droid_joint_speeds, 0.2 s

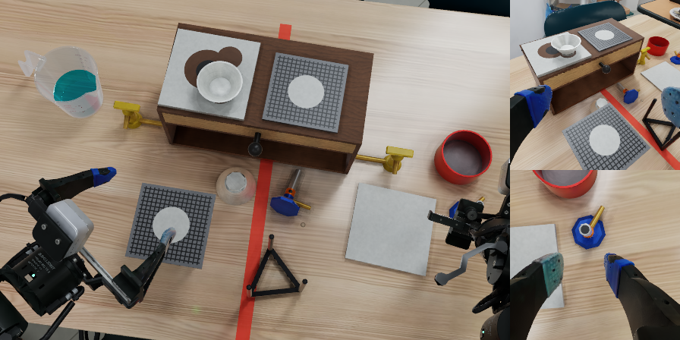R joints 2 34 -1 80 36 -4 -52, 308 -307 88, 48 -7 -87, -16 -99 0, 34. L joints 46 -33 -9 120 -22 -25 -6, 224 125 235, 79 -57 -23, -58 -81 0, 94. Camera 66 -31 899, 31 5 -95, 16 -99 0

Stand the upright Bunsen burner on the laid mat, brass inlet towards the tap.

[0.26, -0.10, -0.15, -0.45, -0.08, 0.10, 0.21, 0.63, 0.00, 0.00, 0.00, 0.00, 0.00, 0.00, 0.00, 0.00]
